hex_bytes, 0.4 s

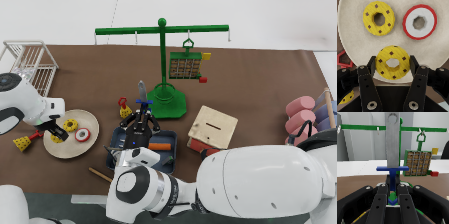R -82 622 400, 13 -1 99, 99 -1 -13, 12. L -435 788 380, -3 100 4, 85 5 -53, 59. Camera 856, 0 85 52, 100 0 0

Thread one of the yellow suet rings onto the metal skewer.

800800800800800800FFF8008017F97FE7F87FD547
